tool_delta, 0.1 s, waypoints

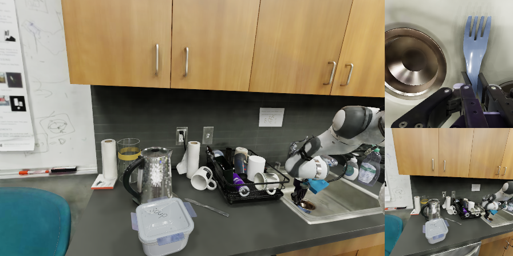R 624 652 903, 1 100 0, -83 1 -55, 14. Camera 670, 1 26 97, 100 -6 0

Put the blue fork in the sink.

R500499480500500500514
